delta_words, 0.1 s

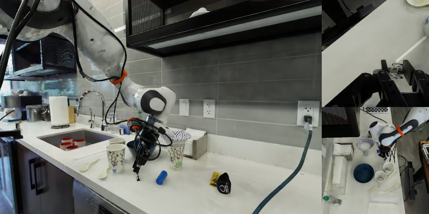R -105 306 617, -41 90 -12, -26 1 97, 30. Camera 359, 0 9 100, 100 1 0

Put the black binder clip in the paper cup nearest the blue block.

R right 3 down 8 away 6 tipaway 1 close 1
